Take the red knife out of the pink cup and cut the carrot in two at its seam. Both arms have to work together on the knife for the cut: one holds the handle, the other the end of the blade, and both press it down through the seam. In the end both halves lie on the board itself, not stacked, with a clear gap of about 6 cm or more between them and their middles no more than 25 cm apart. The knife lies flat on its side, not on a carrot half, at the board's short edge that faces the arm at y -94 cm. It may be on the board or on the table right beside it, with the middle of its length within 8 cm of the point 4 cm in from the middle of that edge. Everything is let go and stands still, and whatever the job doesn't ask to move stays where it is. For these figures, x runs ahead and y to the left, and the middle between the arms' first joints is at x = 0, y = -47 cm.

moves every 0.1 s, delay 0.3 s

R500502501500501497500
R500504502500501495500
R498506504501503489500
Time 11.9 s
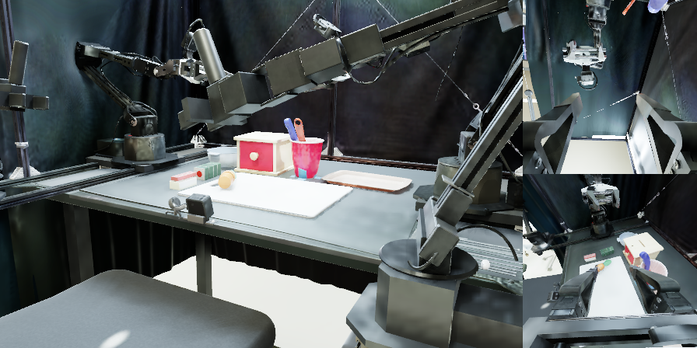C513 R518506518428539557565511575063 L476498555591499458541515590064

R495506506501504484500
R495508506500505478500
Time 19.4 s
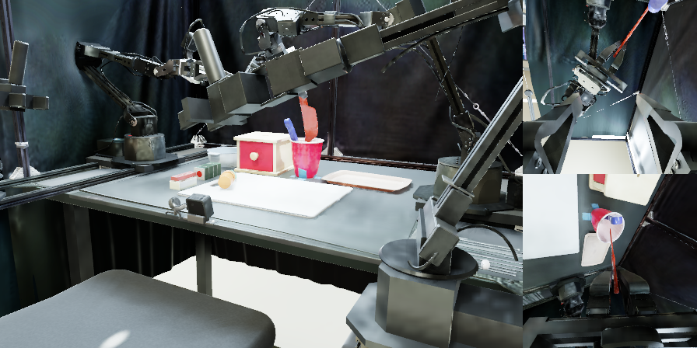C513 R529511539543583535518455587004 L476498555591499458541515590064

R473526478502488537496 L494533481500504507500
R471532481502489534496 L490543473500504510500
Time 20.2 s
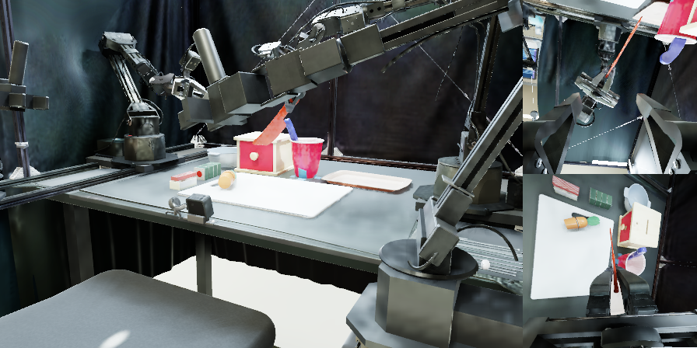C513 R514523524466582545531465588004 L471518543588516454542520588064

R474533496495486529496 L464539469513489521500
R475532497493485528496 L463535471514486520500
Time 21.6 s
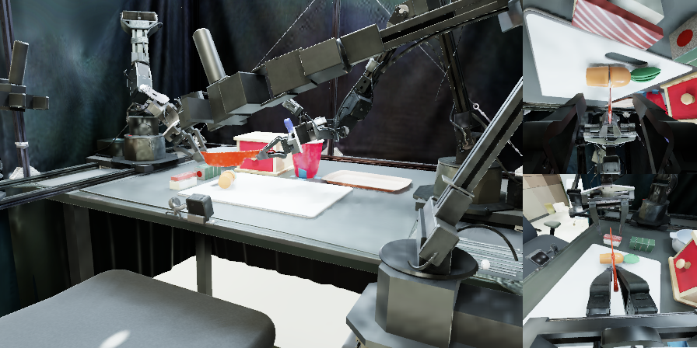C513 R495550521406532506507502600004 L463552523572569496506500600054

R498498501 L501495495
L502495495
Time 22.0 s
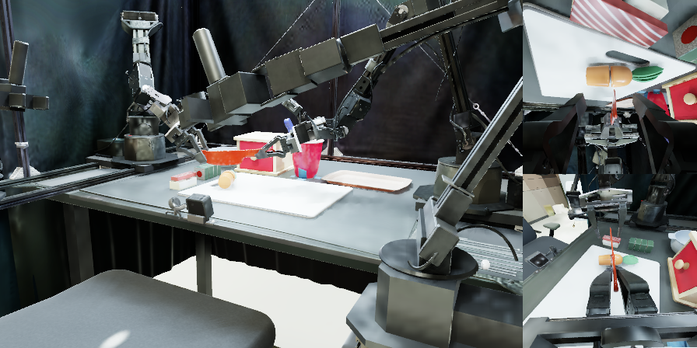C513 R494549522405531507508503600004 L464552523572569495507500600054

L501496498
L501496498
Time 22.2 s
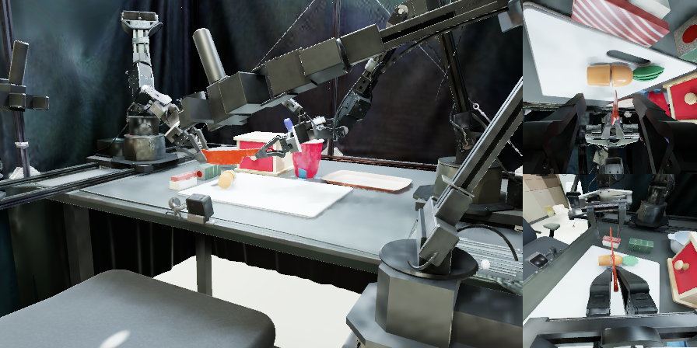C513 R494549522405531507508503600004 L464552522573569495507500600054

L500498500
hold
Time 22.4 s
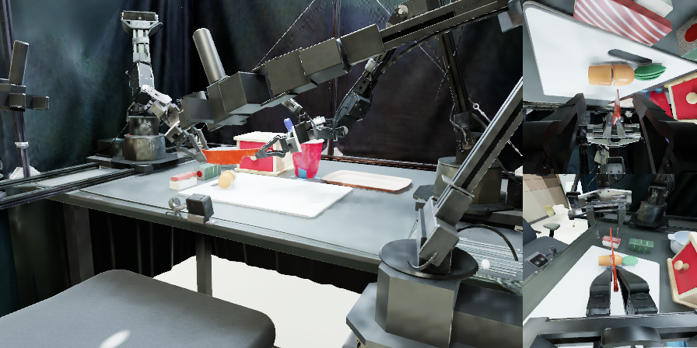C513 R494549522405531507508502600004 L464552522573568494508500600054

hold
hold
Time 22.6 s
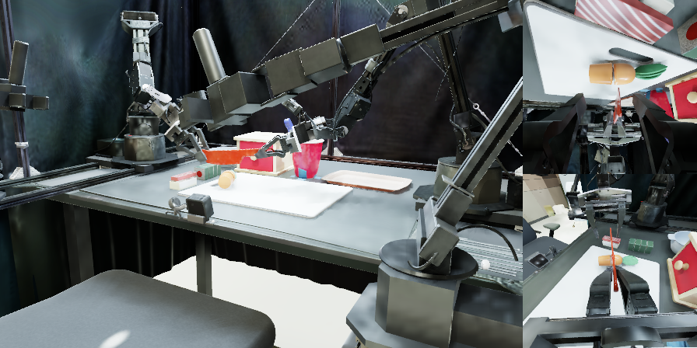C513 R494549522405531507508502600004 L464551521573568494508501600054

hold
hold
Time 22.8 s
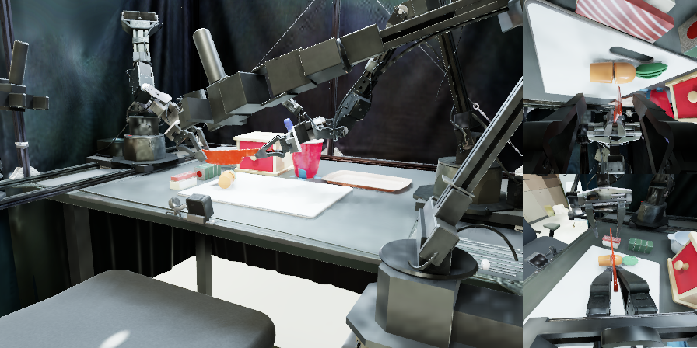C513 R494549522405531507508502600004 L464551521573568493508501600054

R500502499 L500502501500500500495
R499503498500500502496 L500504502500500500495
R499506497500501503496 L501508505500500500489
R499508496500501504496 L501512508501500500491
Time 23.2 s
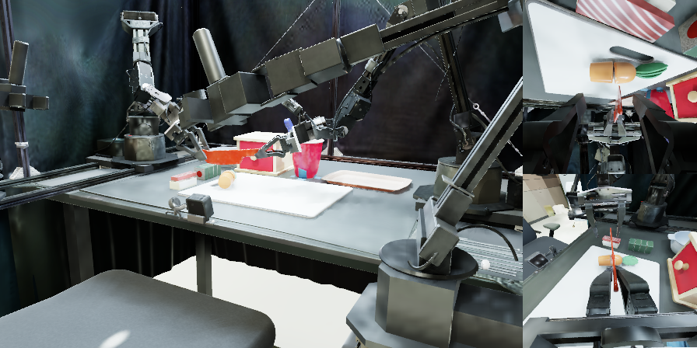C513 R494549522405531507508502600004 L464551521573568493508501600054

R500508494499501503496 L501513509502500500491
R501509494 L500513508502500500495
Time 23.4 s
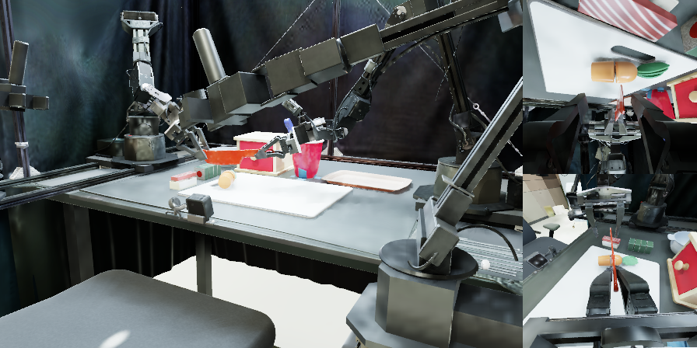C513 R493549522405529507508502600004 L464551521573568492508502600049

R502507494 L500511507
R503506495 L500508506
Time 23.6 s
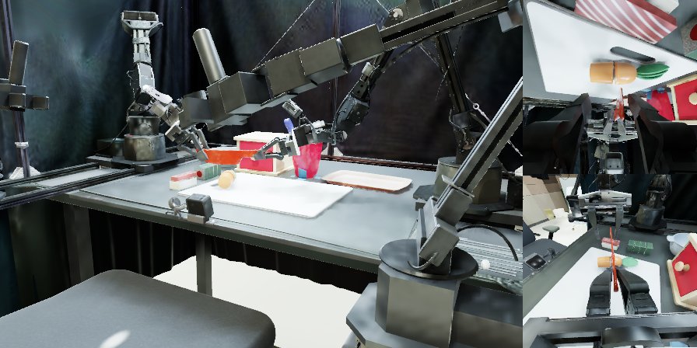C513 R493550522404527508509501600004 L465552522573567492508503600042

R503504495 L500506505
R503504496 L499506505
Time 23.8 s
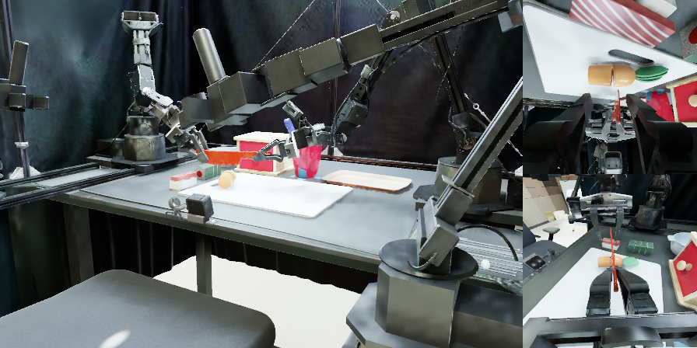C513 R492551522404525508509502600004 L465553522574567492509503600038

R503504496 L499506505
R503505495 L499506504
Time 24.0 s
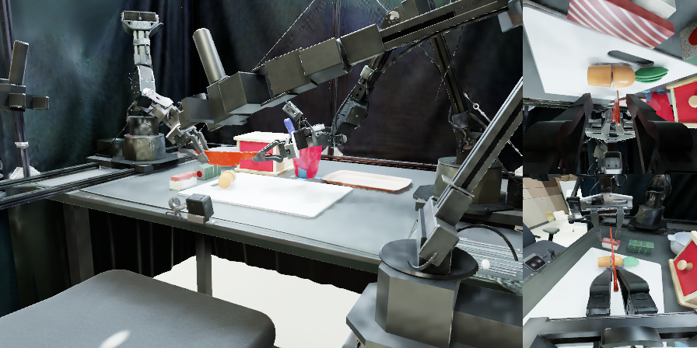C513 R492551522404525508509502600004 L465553522574567491509503600038

R502503496 L499505503
R501502497 L499503503
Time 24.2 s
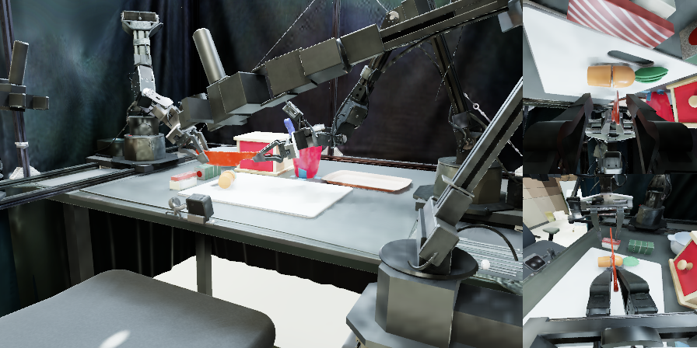C513 R493551521404525508509502600004 L465554522574567492509503600038

hold
hold
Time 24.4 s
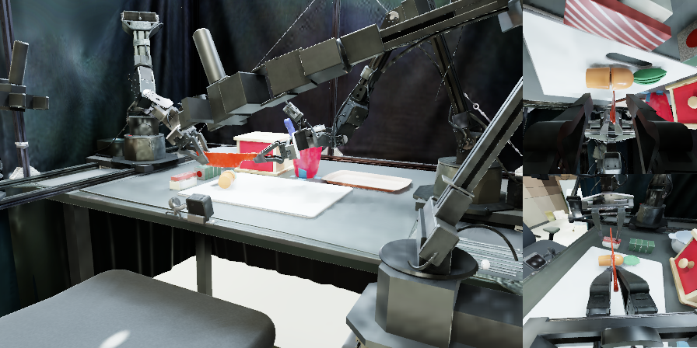C513 R493552521404526508509503600004 L465554523573567492509502600038

hold
hold
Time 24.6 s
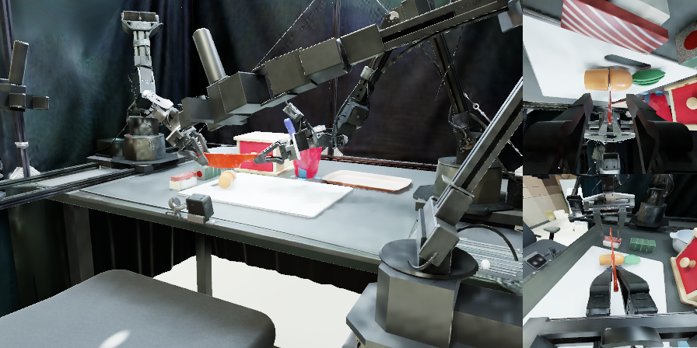C513 R493552520404526508509503600004 L465555523573568493509501600038

hold
L500500500500500500462
L500501500500500500462
L500500500500500500476
L500500500500500500495
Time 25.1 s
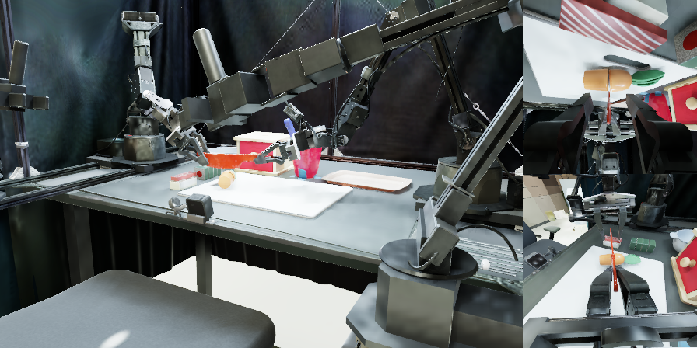C513 R493552520404526508509503600004 L465555523573568493509501600031

hold
hold
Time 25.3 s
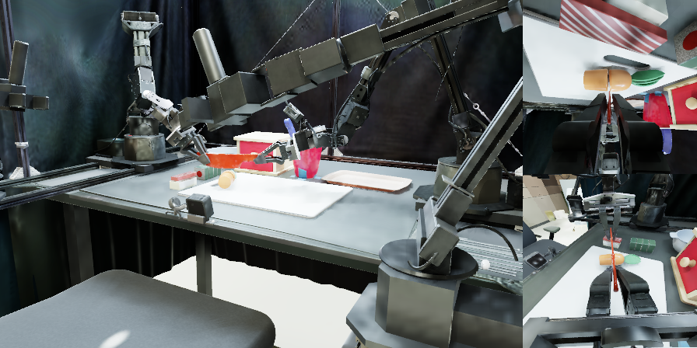C513 R493552520404526508509503600004 L465555523573568493508501600004

hold
hold
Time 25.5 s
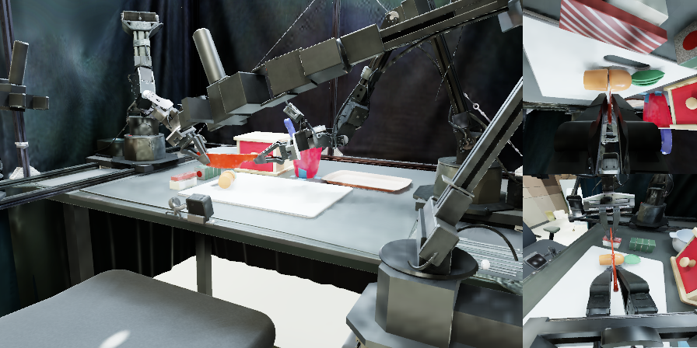C513 R493552520404526508509503600004 L465555523573568493509501600003

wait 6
L500500499
R500501499 L500501498
R500502498 L501502498
R499503498 L500504498
R499507498 L500508498
R499512498 L500511498
R499515498 L500515498
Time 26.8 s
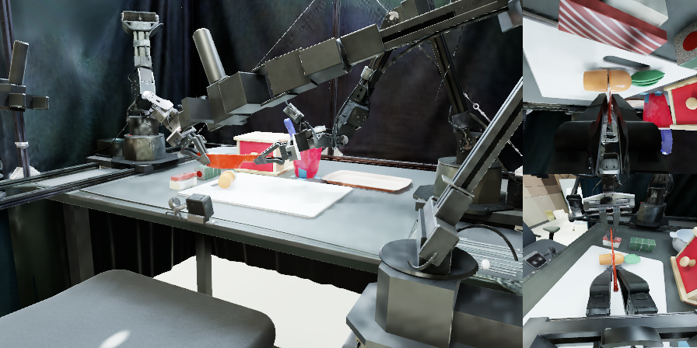C513 R493553520404527508509503600004 L465555523574567493509501600003

R499517499 L500517499
R499517499 L500517500
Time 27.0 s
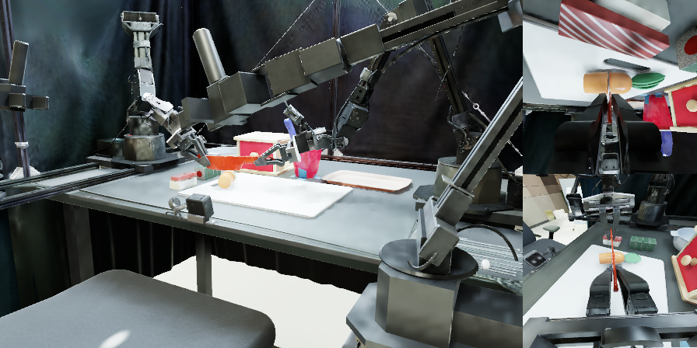C513 R493554520404527508509503600004 L465557523573568493508501600003

R498516500 L499516501
R498511501 L499512501
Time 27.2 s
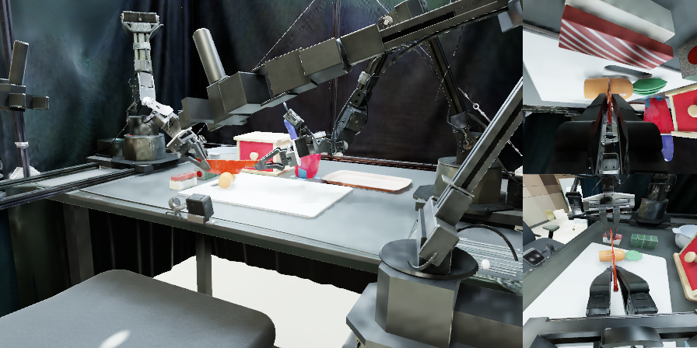C513 R493557520404526508509503600004 L465560523573567493508501600003

R497507501 L499508501
R498504500 L499504501
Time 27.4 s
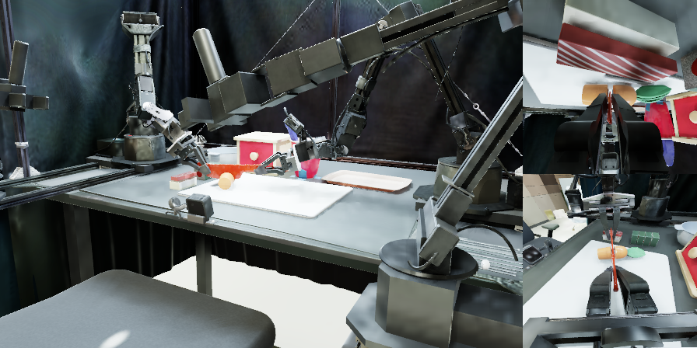C513 R494560520404526508509503600004 L465562523574567493508501600003

R498502500 L499502501
R498500500
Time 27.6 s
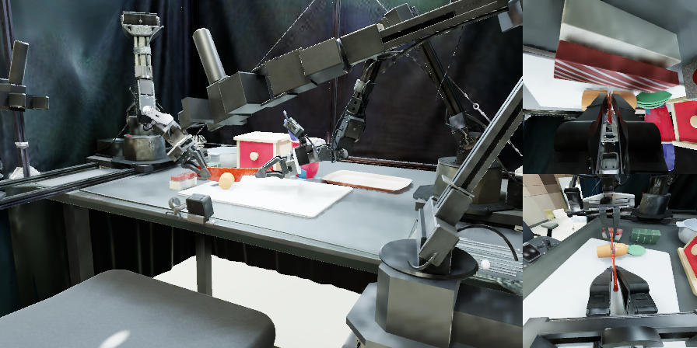C513 R493562520404526508509503600004 L465564523574567493508501600003

R498500500
R498500500
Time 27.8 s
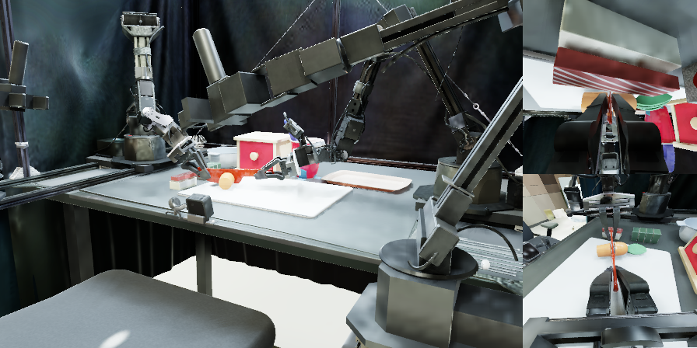C513 R493562520404526508509503600004 L465565523573567493508501600003

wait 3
L499500500500500500532
L500499500500500500532
L498495499499501499524
R500499503 L496491500498502499506
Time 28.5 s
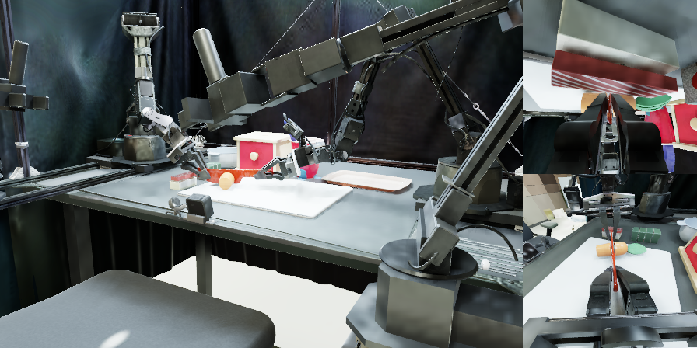C513 R493562520404527508509503600004 L465565523573568493508501600007

R501499501 L489481499493505499500
R501499498 L483472498490508499500
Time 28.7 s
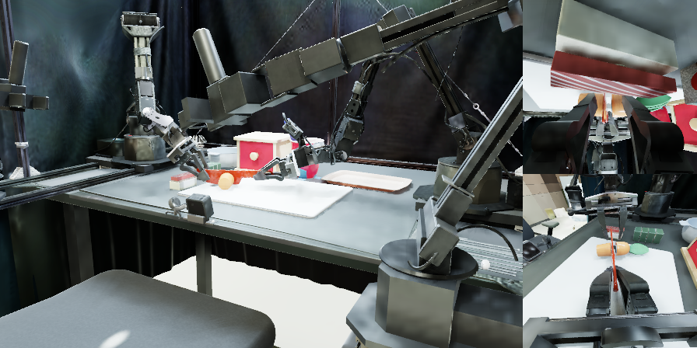C513 R493563519404527507508503600004 L465565523573568493508501600031

R501498490 L475464496486511498500
R501499481 L471461497485512498500
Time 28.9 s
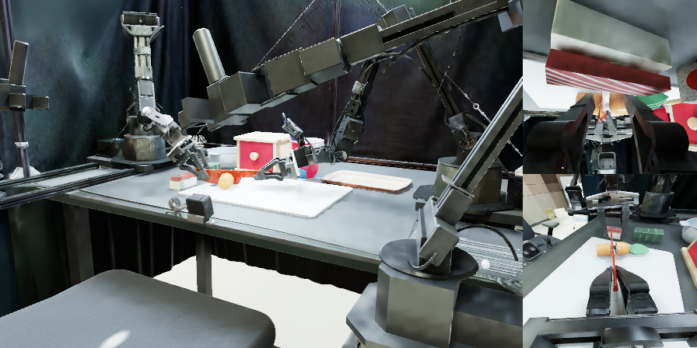C513 R493562519404527507508503600004 L464564524573568492509502600034

R501499472 L468460498483513497510
R501496468 L467461498482514498510
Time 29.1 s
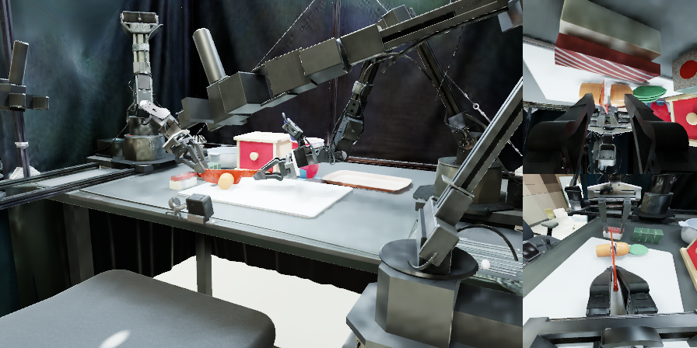C513 R493562519404526508509502600004 L461559525573566485513509599034

R502495469 L469465499484513498511
R503495473 L472468498486512498506
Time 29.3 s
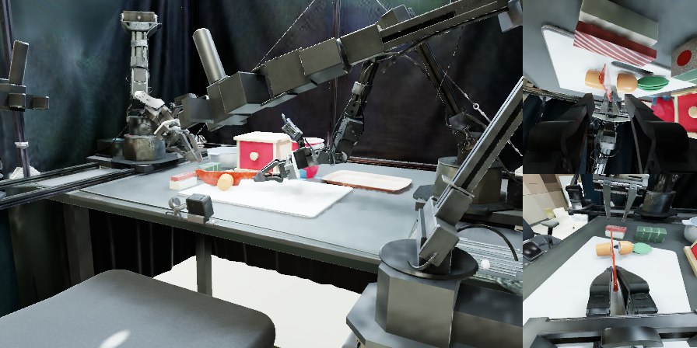C513 R492563515404527508509503600004 L456552524573563474519518596036

R503496482 L479478499491509498505
R503497488 L485485498494507498500
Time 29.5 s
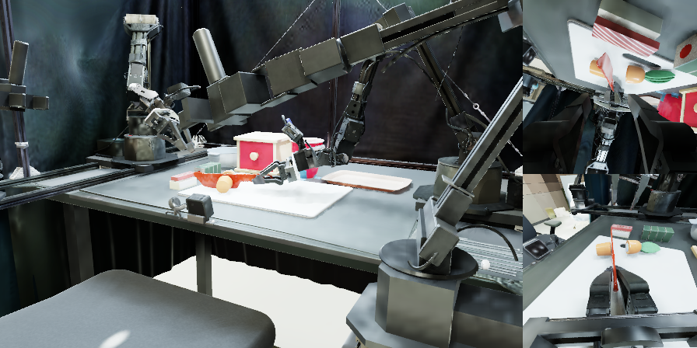C513 R492563510404527507508503600004 L451545525571559461527528592044

R503497494 L493493499498504499500
R503497498 L496497498
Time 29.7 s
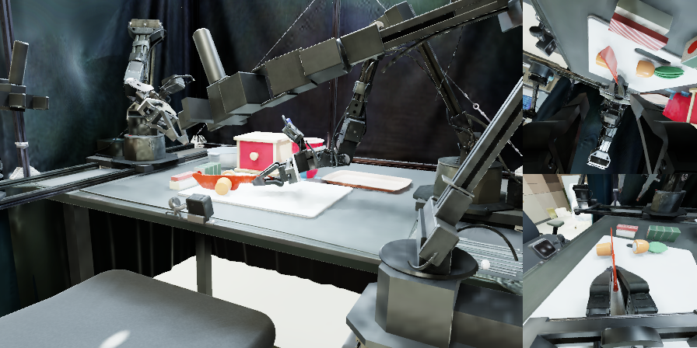C513 R492563505404527507508503600004 L446540525569554452532536588048

R503497498 L498500498
R503497499 L498500497
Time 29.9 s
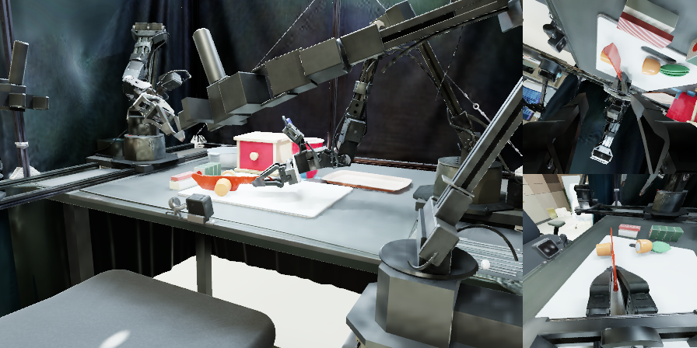C513 R492563504404527507508503600004 L444537525568552448535539585050

R503497499 L498500497
R502496499 L498500497
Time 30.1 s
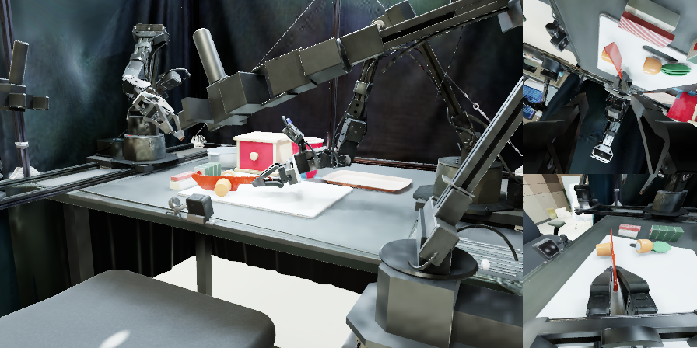C513 R492563503404527507509503600004 L444537525568552448536539585050

R502497499 L499500497
L499499497
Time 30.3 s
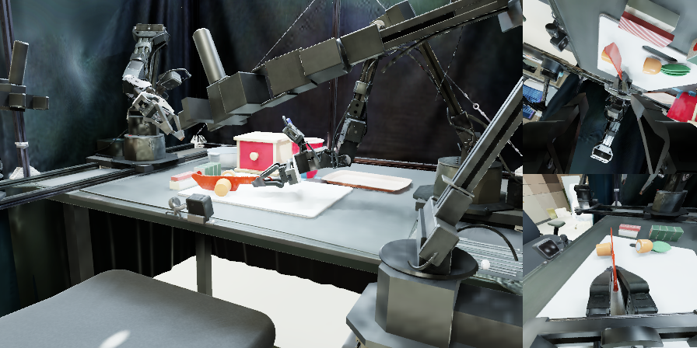C513 R492563503404527508509503600004 L444537525568552448536539585050

L499499498
L499499498
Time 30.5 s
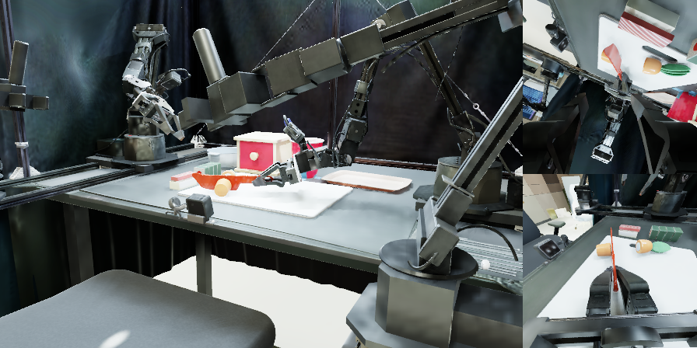C513 R493562503404526508509503600004 L444537525568552448536539585050

L500499498
L501498499
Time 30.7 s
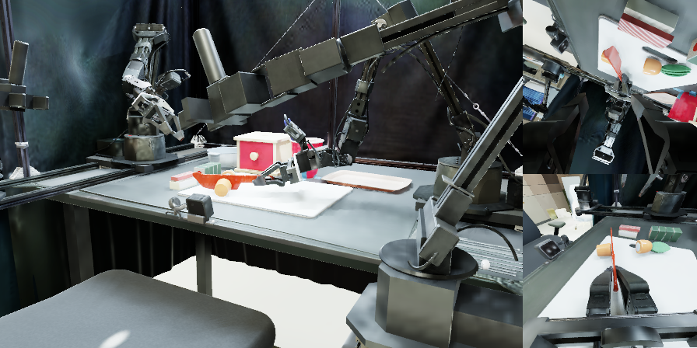C513 R493562503404526508509503600004 L444537525567552448537538585050

L501498499
hold
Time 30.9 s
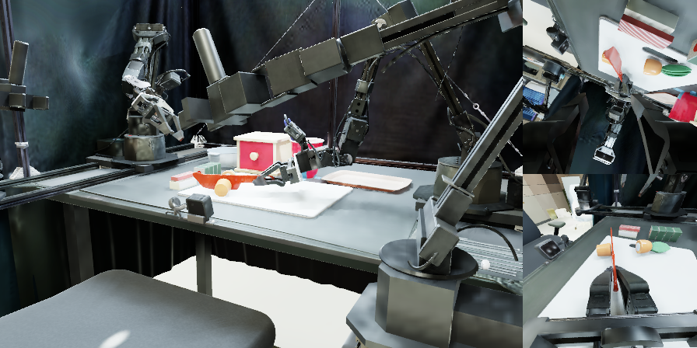C513 R493562503404526508509503600004 L443537525567552447537538585050

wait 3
R500496501
R500493503
R501482508
R502474513
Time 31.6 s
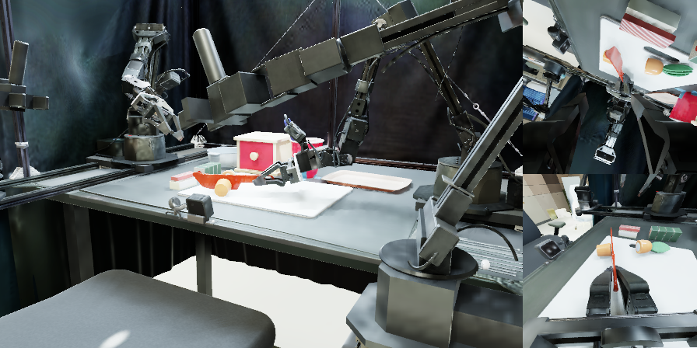C513 R493562503404526508509503600004 L443537524567552447537538585050

R508472513498506501496
R514476511497512501496
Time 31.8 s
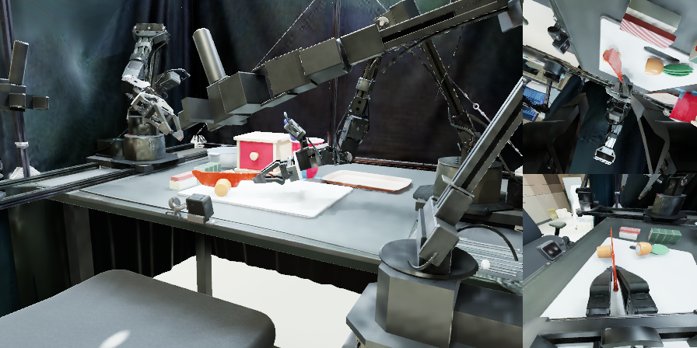C513 R493560503404526507508502600004 L443537524567552447537538585050

R520488500495519502496
R523499489493523502496
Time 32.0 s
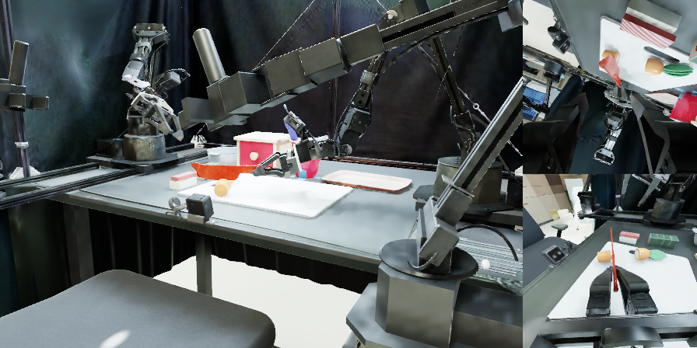C513 R493555504404526507508502600004 L443537524567552447537538585050

R525505482493525502496
R527507484493526502496
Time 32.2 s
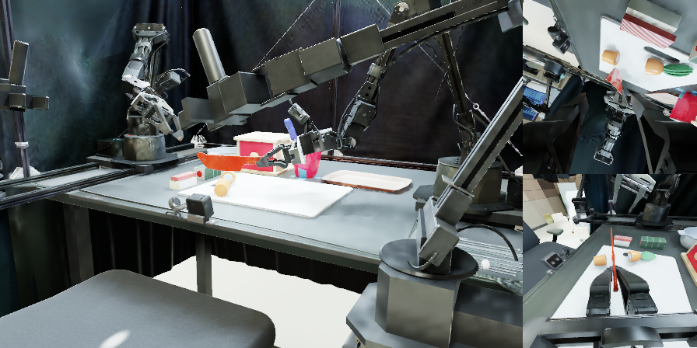C513 R496550506404524515517504599004 L443537524567552447537538585050

R529507487494527502496
R530507487494527502496
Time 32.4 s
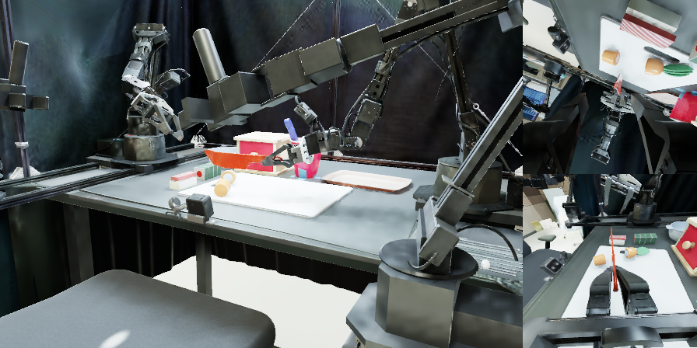C513 R499550503407524527529508595004 L443537524567552447537538585050

R531507486494528502496
R532509485494529501496
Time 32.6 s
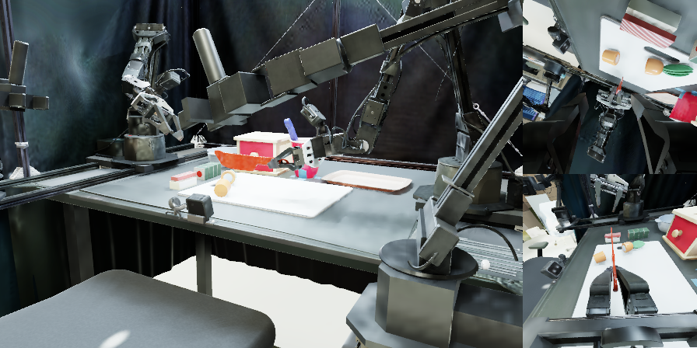C513 R504551500411523539543513589004 L443537524567552447537538585050

R533510484495531501496
R532509483495532502496
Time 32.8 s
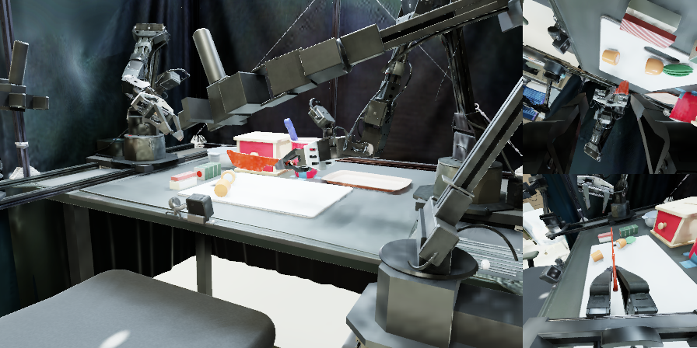C513 R508551497418523552556517581004 L443537524567552447537538585050

R531510481495533502496
R531509481494533502496
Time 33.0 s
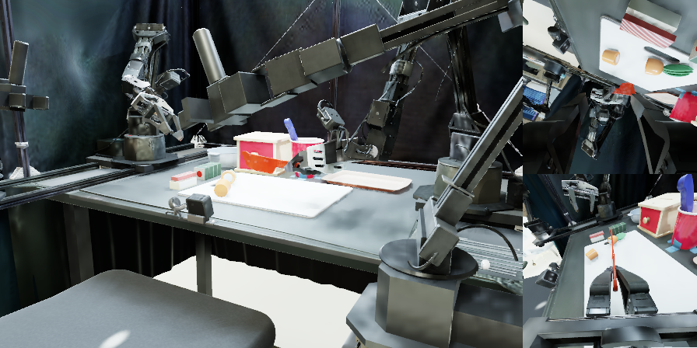C513 R514552494428524565569521569004 L443537524567552447537538585050

R528509481495533502496
R526509482495533502496
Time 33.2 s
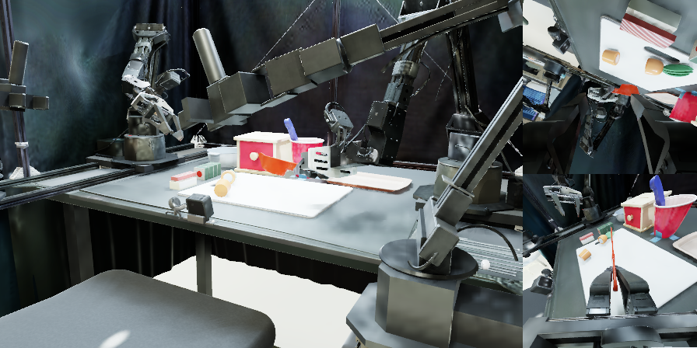C513 R520553491441525576580524554004 L443537524567552447537538585050

R521513485496530502496
R516517488496526501496
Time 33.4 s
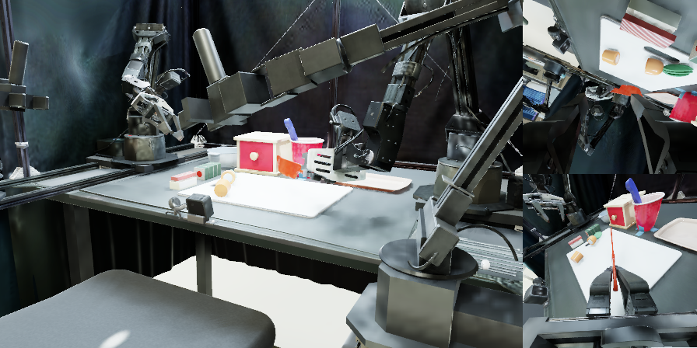C513 R525553487456528586589527537004 L443537524567552447537538585050

R508521493498516500496
R502524497499508500496
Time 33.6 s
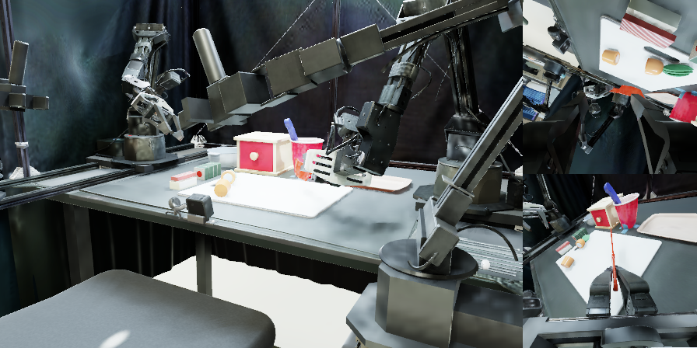C513 R530555484473530592594530518004 L443537524567552447537538585050

R499520500
R498515501
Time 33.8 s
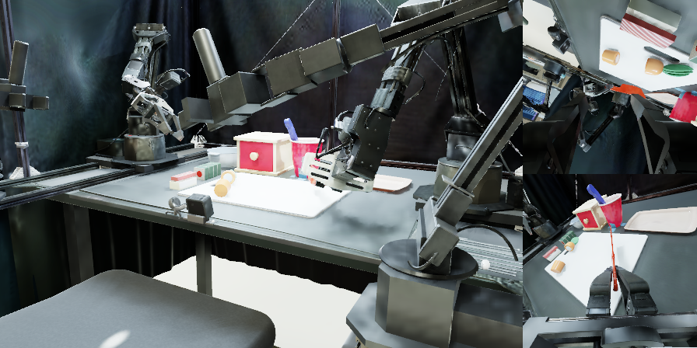C513 R533557482486532594595530504004 L443537524567552447537538585050

R498508501
R497505501
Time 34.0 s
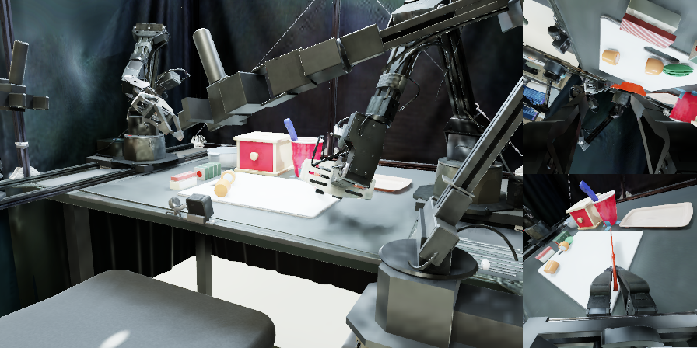C513 R533561482490532594596530500004 L443537524567552447537538585050

R497504501
R497504501
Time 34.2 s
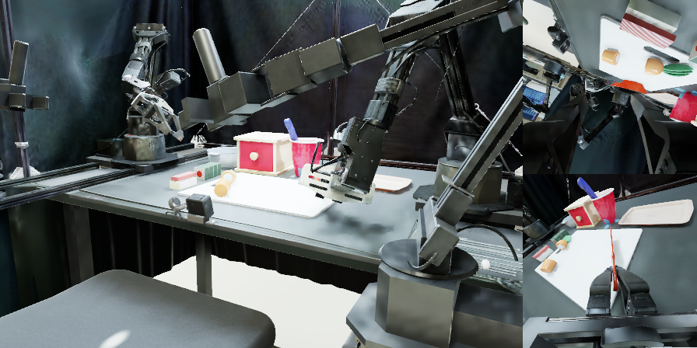C513 R534562482490532594596529500004 L443537524567552447537538585050

R497504501
R498503501
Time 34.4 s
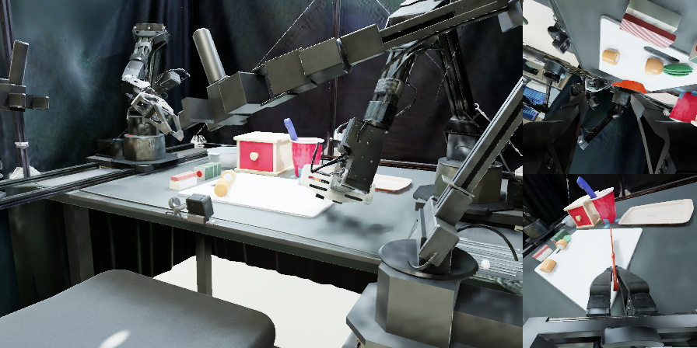C513 R533562482490532594596530500004 L443537524567552447537538585050

R498502501
R499502501
